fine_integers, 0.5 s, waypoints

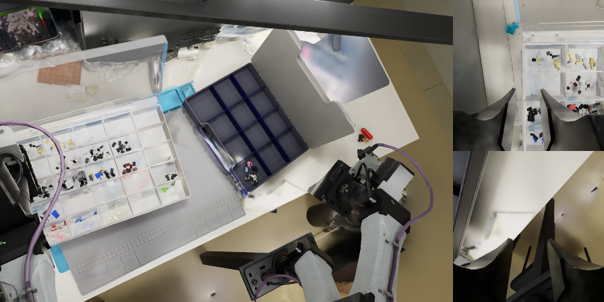R 124 -368 71, 37 -19 -91, -77 -61 -18, 42. L 411 238 109, 74 -5 -67, -8 -100 -1, 28. Camera 209 135 936, 10 -35 -93, -39 -88 28
12443,-36806,7102,27365,-13840,6624,4220,41122,23797,10907,28452,-1129,12737,2783

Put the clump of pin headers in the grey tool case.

16575,-46175,7870,27397,-12286,7690,4142,41181,23795,10972,28454,-1094,12753,2838
